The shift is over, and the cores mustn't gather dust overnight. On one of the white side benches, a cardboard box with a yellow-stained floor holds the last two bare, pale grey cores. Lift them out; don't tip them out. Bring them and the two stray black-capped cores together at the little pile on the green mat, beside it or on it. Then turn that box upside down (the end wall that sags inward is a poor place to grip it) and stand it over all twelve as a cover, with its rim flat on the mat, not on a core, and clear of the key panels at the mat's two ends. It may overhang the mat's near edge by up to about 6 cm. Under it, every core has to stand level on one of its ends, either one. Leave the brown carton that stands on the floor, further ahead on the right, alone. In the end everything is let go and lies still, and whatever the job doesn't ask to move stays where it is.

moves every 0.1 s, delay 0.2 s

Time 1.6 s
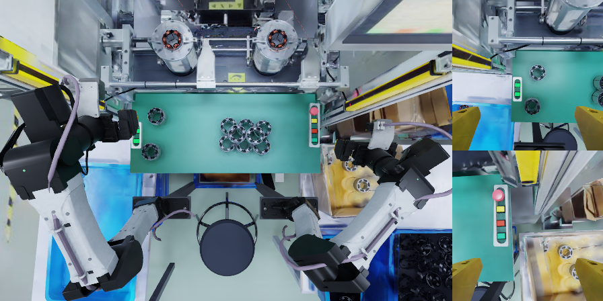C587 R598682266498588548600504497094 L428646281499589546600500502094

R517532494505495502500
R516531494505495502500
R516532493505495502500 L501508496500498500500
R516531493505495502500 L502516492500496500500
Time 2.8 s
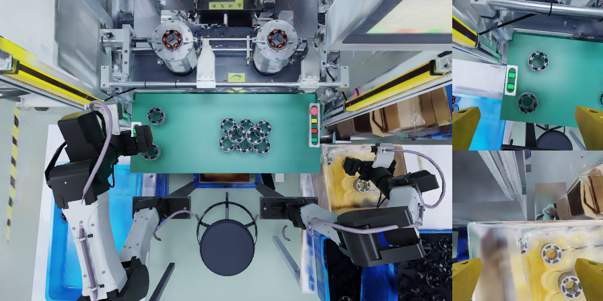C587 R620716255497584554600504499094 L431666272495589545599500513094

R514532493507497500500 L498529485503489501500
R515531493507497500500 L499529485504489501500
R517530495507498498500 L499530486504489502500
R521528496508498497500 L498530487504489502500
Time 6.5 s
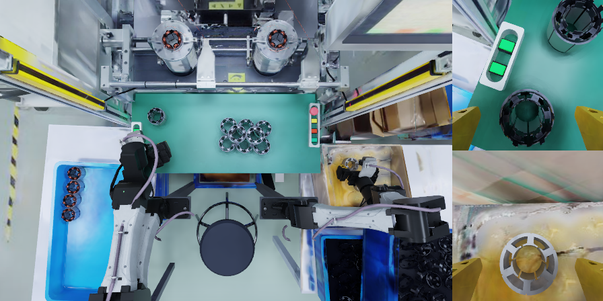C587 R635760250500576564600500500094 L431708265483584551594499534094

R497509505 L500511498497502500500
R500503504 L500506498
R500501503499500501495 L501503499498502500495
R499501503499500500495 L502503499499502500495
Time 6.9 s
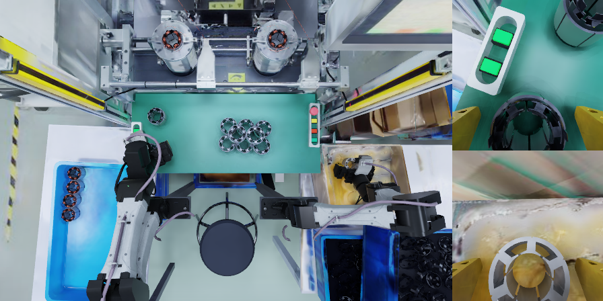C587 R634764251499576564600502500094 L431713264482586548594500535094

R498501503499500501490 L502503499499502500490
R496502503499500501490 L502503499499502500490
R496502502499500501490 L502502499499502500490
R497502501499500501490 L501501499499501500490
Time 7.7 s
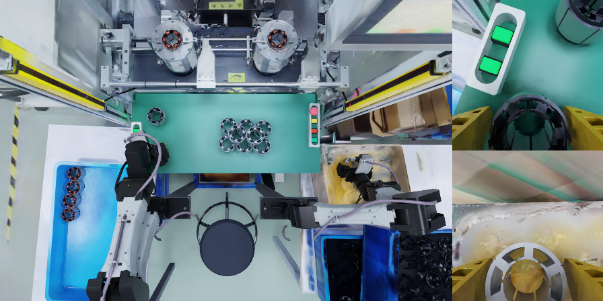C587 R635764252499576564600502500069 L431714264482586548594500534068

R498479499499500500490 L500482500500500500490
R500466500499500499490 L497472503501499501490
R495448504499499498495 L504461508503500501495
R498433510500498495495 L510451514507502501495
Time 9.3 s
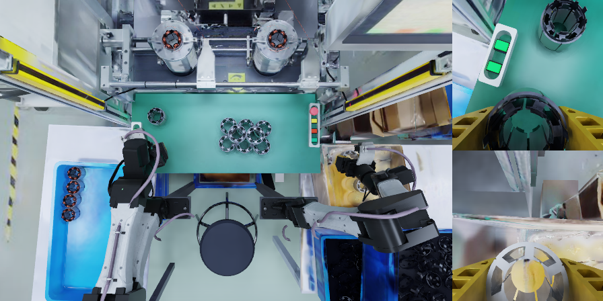C587 R614730259491585552600507507060 L434702264484587546595500532059

R490471511502500497500
R489475508
R488476508501500497500
R490477508502500497500
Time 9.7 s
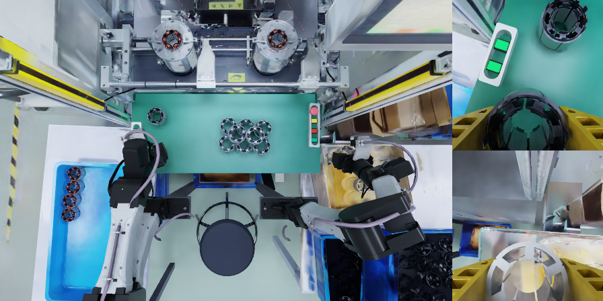C587 R607723262490586550599506509060 L434702264484587546595500532059

R494479507502500497500
R495481505502501497500
R495483505502500497500
R496483506503500497500
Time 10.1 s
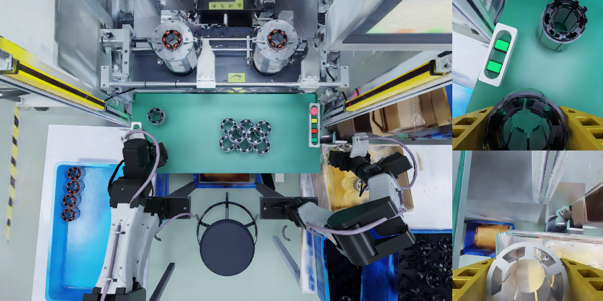C587 R603719264490587548599507509060 L434702264484587546595500532059

R496483506503500497500
R495483505503500497500
R497484504503500498500
R500486504503500498500
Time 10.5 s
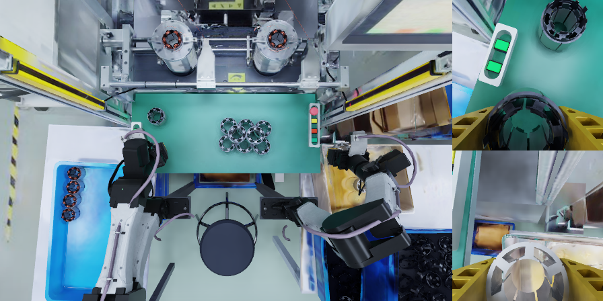C587 R601717264490587548599506509060 L434702264484587546595500532059

R502488503503500497500
R503487504504500497500
R502487504504499497500
R502487504504499497500
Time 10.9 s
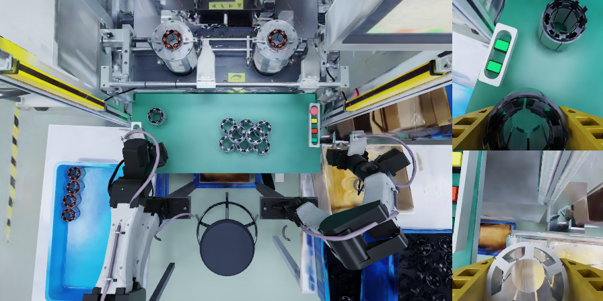C587 R600717264490587547599507509060 L434702264484587546595500532059

R502489504503499497500
R502493504503499498500
R501496503
R500497502
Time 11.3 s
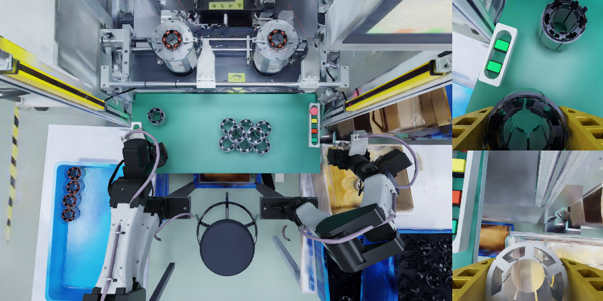C587 R601714265492587549599504509060 L434702264484587546595500532059

R500497502
R501498502
hold
hold
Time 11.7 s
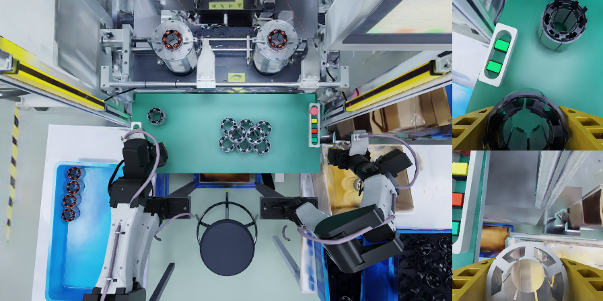C587 R600714265492586550599504509060 L434702264484587546595500532059

hold
R491491505
R480483509500498501500
R471478512
R471478512499500501500
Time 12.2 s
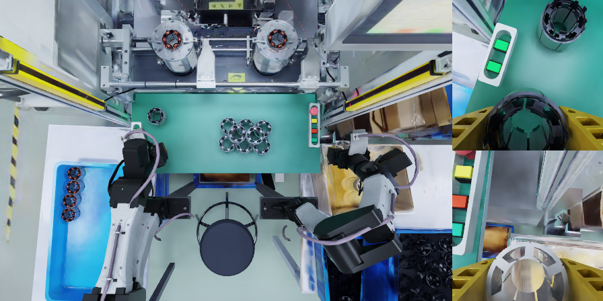C587 R597711267490586550599504513060 L434702264485587546595500532059

R470481511498501501500
R470484508497502501500
R471485508498503500500
R470486507497503500500
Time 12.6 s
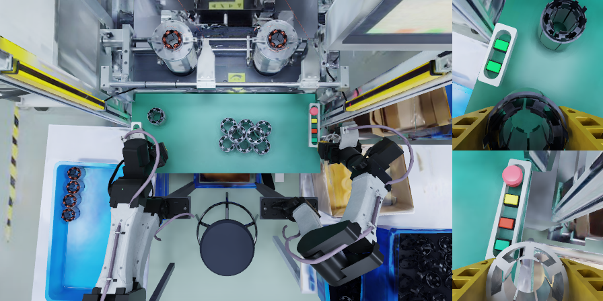C587 R585704272486585551598505519060 L434702264485587546595500532059

R469489505497504501500
R469491504497504501500
R470491504497504500500
R469492502497504500500
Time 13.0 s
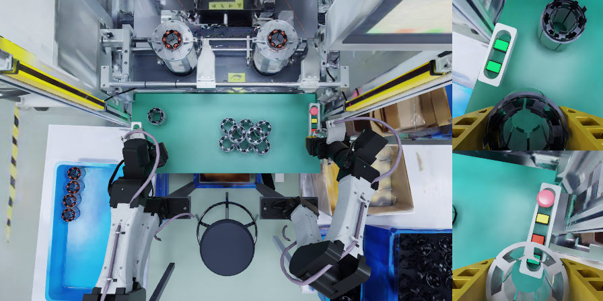C587 R574698275484584551597504523060 L434702264485587546595500532059

R470492502497505500500
R471491503498505500500
R471491503498505499500
R472490505499506499500
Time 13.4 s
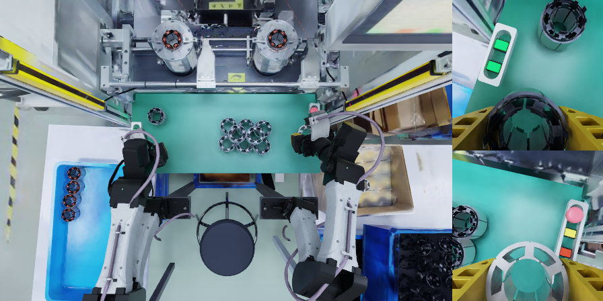C587 R560694277480584550596506528060 L434702264485587546595500532059

R473487506501506498500
R474484508502507498500
R473482509503507498500
R473482510504507498500
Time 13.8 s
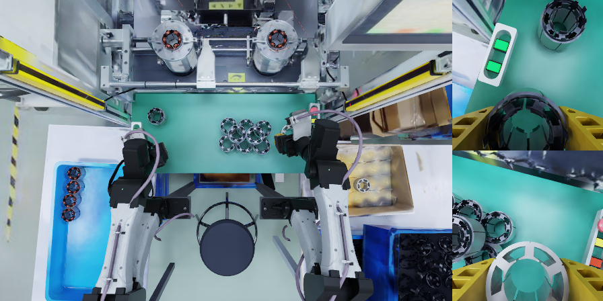C587 R546692276477585548594507533060 L434702264485587546595500532059

R473483509504507498500
R473483510505507498500
R473483512506508498500
R472484512506508498500
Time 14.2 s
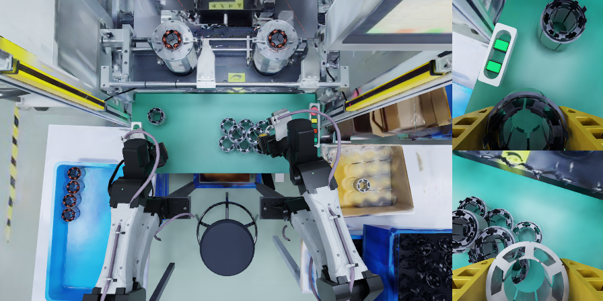C587 R531688276474584548593507537060 L434702264485587546595500532059

R472487512505508498500
R471488512506508498500
R470490512507509498500
R470491512507509498500
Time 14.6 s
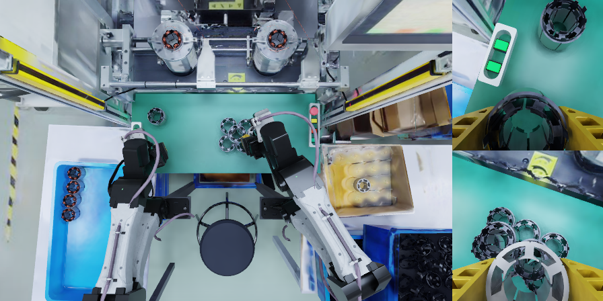C587 R519685276472582549591507540060 L434702264485587546595500532059

R484493513506510498500
R489498514507510498500
R489502513508509498500
R487506511507508497500
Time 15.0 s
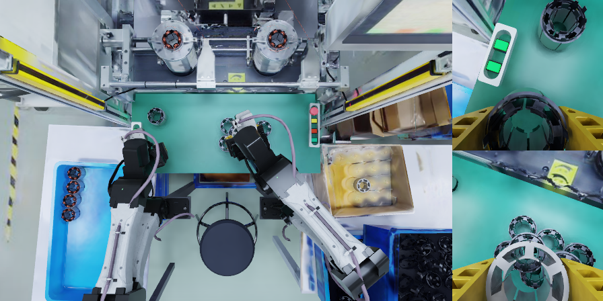C587 R508685276472581552591506540060 L434702264485587546595500532059

R496508509504508496500
R505512509504508496500
R509512510504508496500
R511516508503507495500
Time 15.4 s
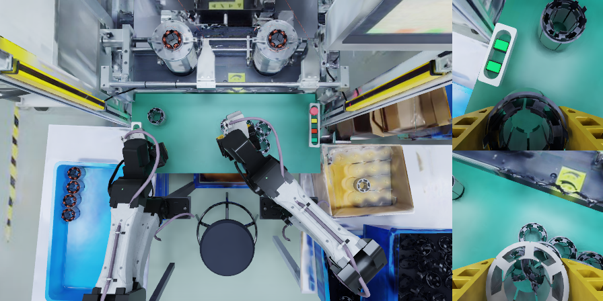C587 R502686276471579554591506541060 L434702264485587546595500532059

R512519506502507495500
R511518506502507495500
R512517506502506495500
R512517506502506495500
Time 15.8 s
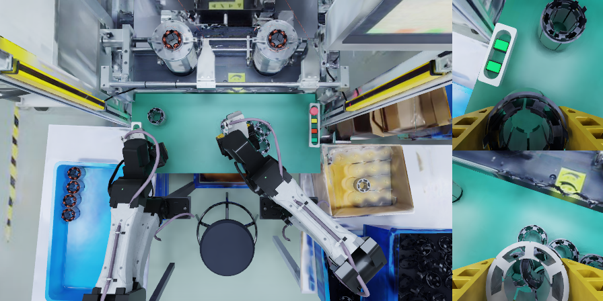C587 R502688277470578556592507540060 L434702264485587546595500532059

R511516506502506495500
R511513506502506494500
R511510507502506494500
R511508507502506495500
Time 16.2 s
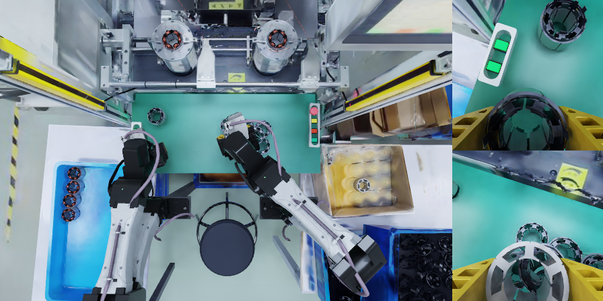C587 R503691276471578556592507540060 L434702264485587546595500532059

R511508507502506495500
R511508507502506495500
R510508507502506495500
R510507506502506495500
R508504505502505497500
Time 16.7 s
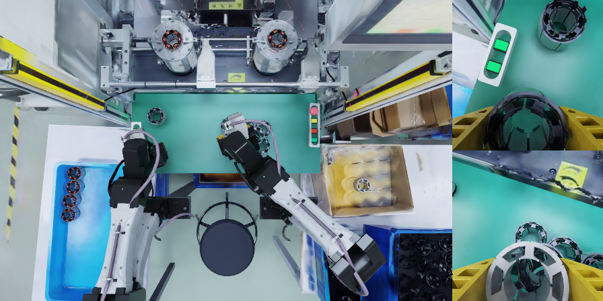C587 R503692277472578556592505539060 L434702264485587546595500532059

R505501504502503498500
R503500502
hold
hold
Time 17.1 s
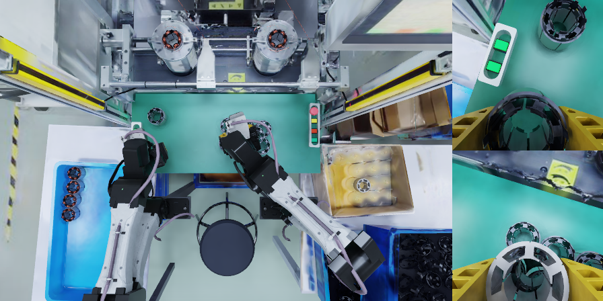C587 R505693278477578558594501535060 L434702264485587546595500532059

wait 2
R499501500
R499503500
R499503499499500500522
R500503499499500500522
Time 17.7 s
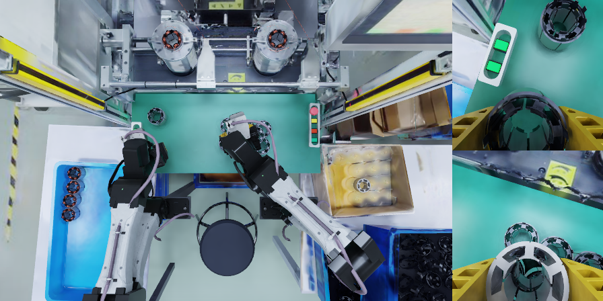C587 R505693278477578559594501535060 L434702264485587546595500532059

R500502499499500500513
R500502498
R497490498501499502500
R494478498503498504500
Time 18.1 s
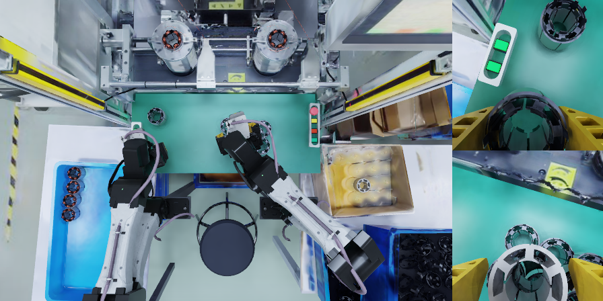C587 R505693279477577559594501534081 L434702264485587546595500532059

R494464495503498504500
R494452492503498504500
R505454494501498503500
R517465495499499501500
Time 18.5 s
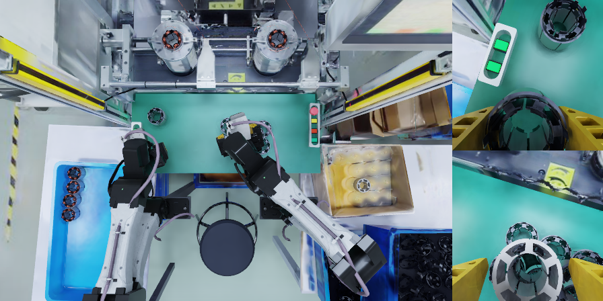C587 R505689277477578559594501535081 L434702264485587546595500532059

R527482495496498498513
R532492496494496498513
R532498496493494497506
R531502494493493497500
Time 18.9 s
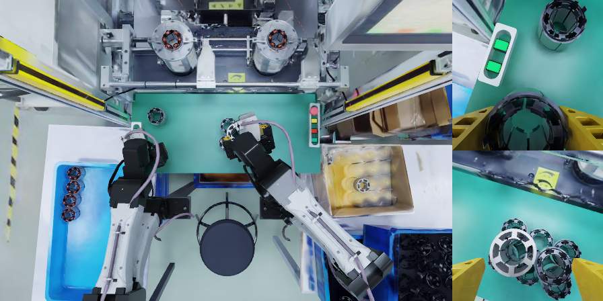C587 R515682275481581556595500532093 L434702264485587546595500532059

R530506492492492497500
R531510491492492497500
R531514490491492497500
R531518488490491496500
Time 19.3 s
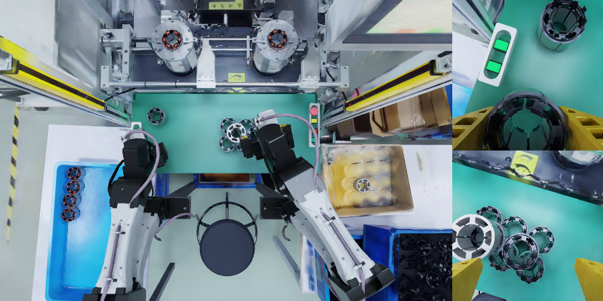C587 R529683275486585550595498530093 L434702264485587546595500532059

R530519487490491497500 L511499501500502500500
R530519487490491497500 L523499501499504499500
R530520487491491498500 L533498500498505499500
R529520487491490498500 L535497501498503500500
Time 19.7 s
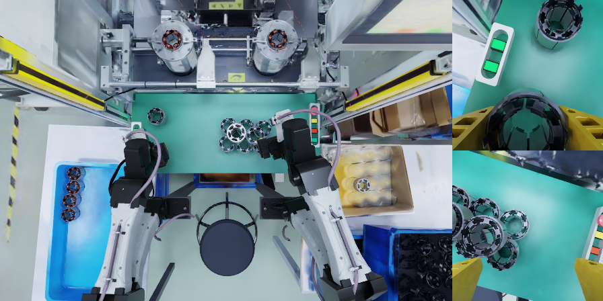C587 R541687273491590543595496529093 L437702264486587547596500529059

R529521486490490498500 L535496500498501500500
R528522486490490498500 L534496499499500500500
R528521486490491499500 L533497498499499501500
R528521485490491500500 L533496499500498501500
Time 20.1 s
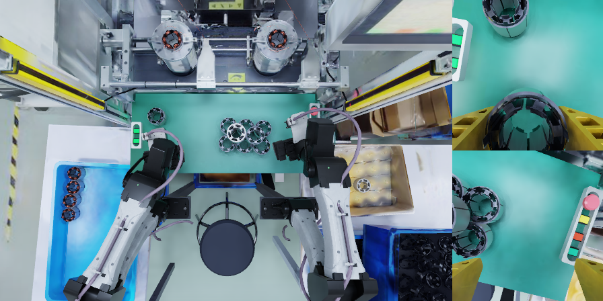C587 R555693270495594534595494530093 L453701262494590543599499516059

R529521484491491500500 L529496499501497501500
R529521484491490501500 L524497498501497501500
R527520484492490501500 L520497498501497502500
R527520485493490502500 L520498498501498502500
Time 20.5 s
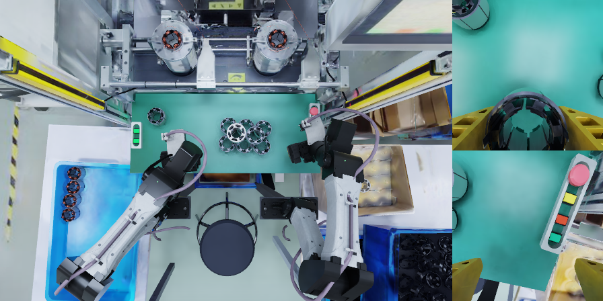C587 R569699266499597525595494531093 L465700261497591542599498511059

R527519485494491502500 L521498498502498502500
R527519486494491502500 L520498498502498502500
R527519485495491503500 L520498497502498503500
R528518486495491502500 L520498497503498503500
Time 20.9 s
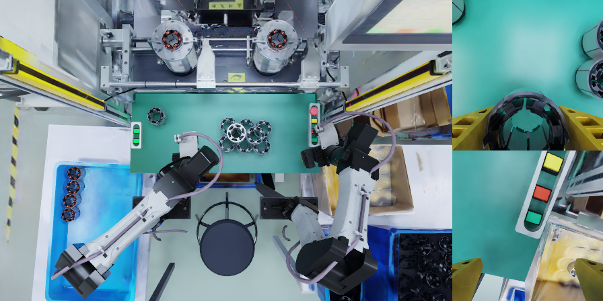C587 R581705261499599516594495533093 L475700259499591541600497508059

R529517487496491502500 L520499497503499503500
R530516488497491501500 L520499497503498502500
R533514488497492501500 L520499497503498503500
R534512489498492500500 L519499497503498503500
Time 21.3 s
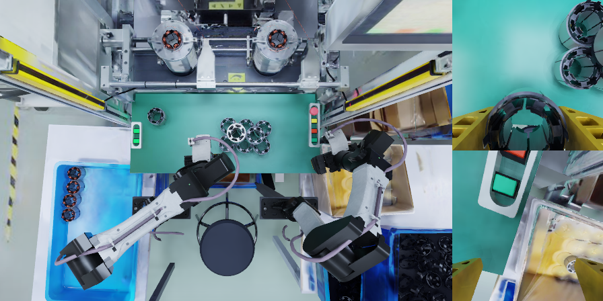C587 R591712255497600509594499535093 L484699256500591541600498505059

R536513490499492500500 L520500497504499503500
R536513489499492500500 L520500497504499503500
R535514488498492500500 L520501497504499503500
R534514487498491500500 L520501497505498503500
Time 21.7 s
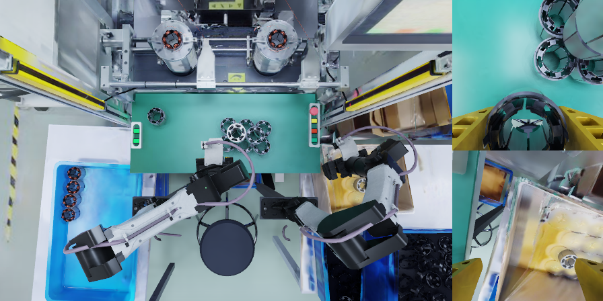C587 R603718250497600506593501536093 L493699253501591541600498502059

R535515487499492500500 L520502497505498503500
R534516487499492500500 L519502497505498503500
R534517486499492501500 L519503498505499503500
R534517485499492501500 L520504498506499503500
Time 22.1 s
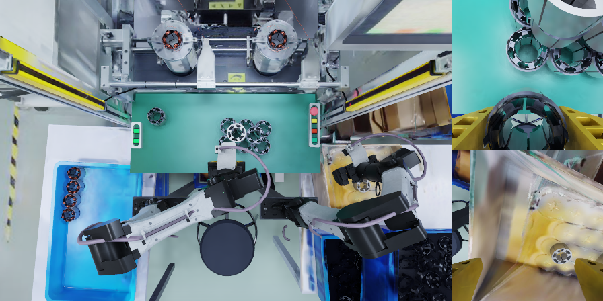C587 R613723245498600503592501539093 L500699251502591542600498501059

R534517485499493501500 L520505498506499503500
R533518485500493500500 L520507500506499503500
R533519485500493500500 L520509502506498503500
R531520484500493501500 L520510503506498503500
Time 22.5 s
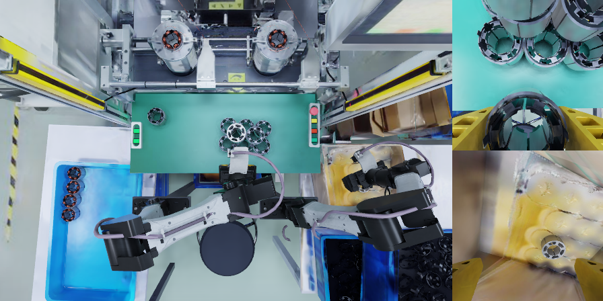C587 R626730239498600500591502541093 L510701248502590543600498499059

R531521484500493501500 L518514507507498502500
R530522485500493501500 L515516511507499502500
R527520486500493501500 L510517513507499503500
R519516490501494501500 L505513511506499503500
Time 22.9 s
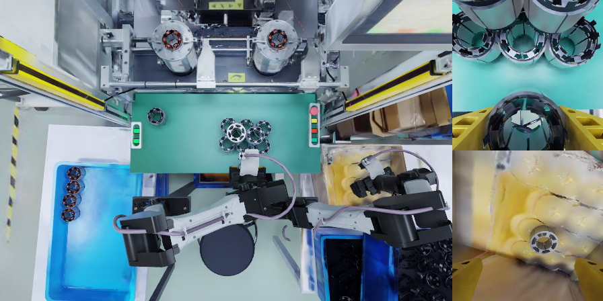C587 R637737233499600498590502544093 L517705248502589545600499499059

R514515493501494501500 L501512512506499503500
R511515496502495501500 L498512512505499502500
R509516497502496501500 L496513512505499503500
R507515497501497502500 L492514511504499504500
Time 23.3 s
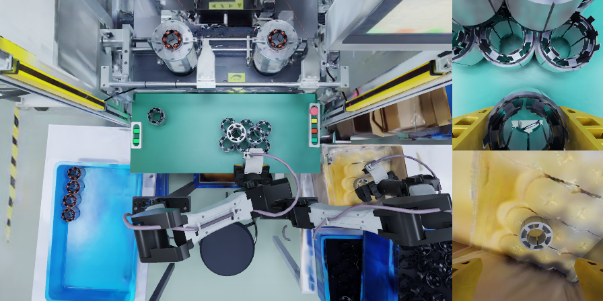C587 R642741229499600498589502546093 L520709249502589546600498499059

R506512498501497502500 L488515511504499506500
R506510499501497501500 L487515510504500506500
R505510498502497501500 L485516509504500507500
R505510498502497501500 L484517508504500507500
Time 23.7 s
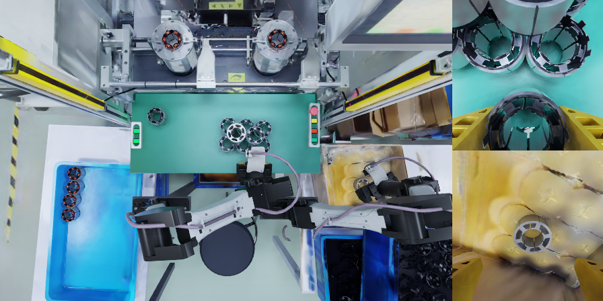C587 R644745228499600498588502547093 L523710250505588547600495499059

R504510498502497502500 L482518508503499508500
R503509499502498502500 L482517508503499508500
R502506500502498502500 L482514508503499508500
R501504501 L483513506504500507500
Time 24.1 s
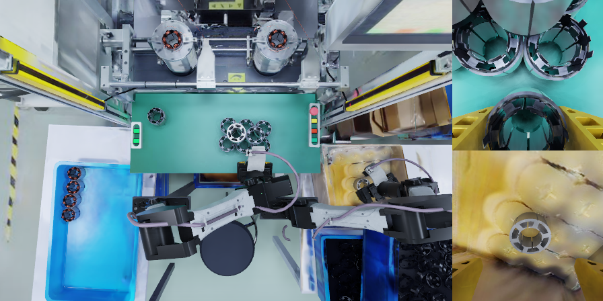C587 R646747227500600498588502548093 L523712251505588547600495499059

R501503502 L483512506504500507500
R500504501 L483512505503500507500
R500504501 L483511505503500507500
R499503501 L486509505503499506500
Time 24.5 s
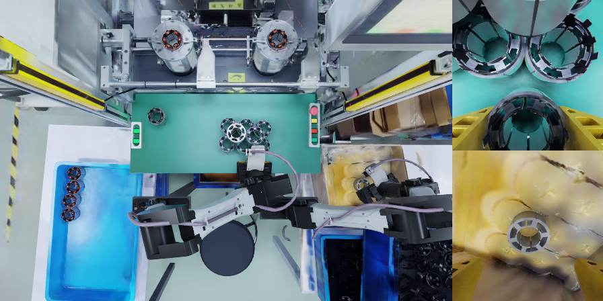C587 R647748227500600498588501548093 L522713252504588548600496499059

R499501502 L492505504502500504500
R499500503 L496502503
R498500503 L496503502
R498501502 L496502502
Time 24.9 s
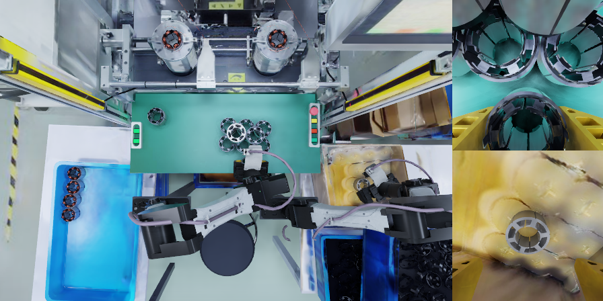C587 R647749227499600498587501549093 L520714252501587549600500499059

R498501501 L496502502
L496502502
L496502501
L497502501
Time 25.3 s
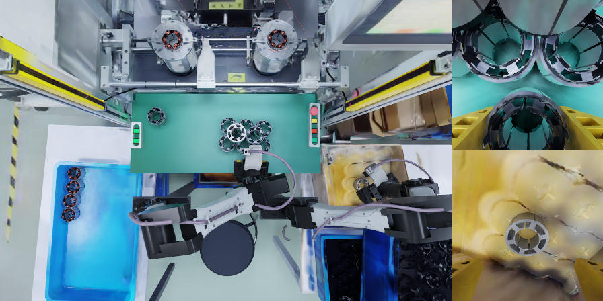C587 R647749227499600499587501550093 L520714252501587549600500498059

L496502501
L497502501
L497502501
L497502501
R499515498 L496504501
R500530497 L497505501
R499529496 L497506501
R498528497 L497506501501499501523
R503526499 L497506501501499502523
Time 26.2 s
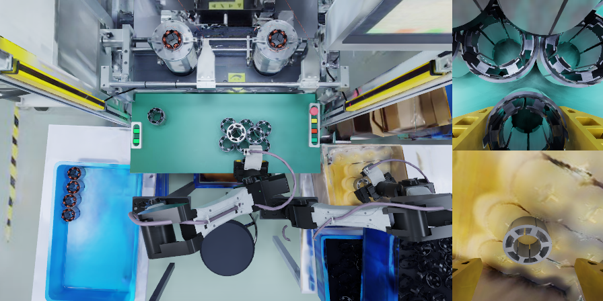C587 R645756227496600499587504549093 L520715252501587549600500498059

R504523499 L500502498499500500513
R502518499 L508497493497501497500
R505507500 L515486490497502494500
R509501500500500496500 L521475488498503491500
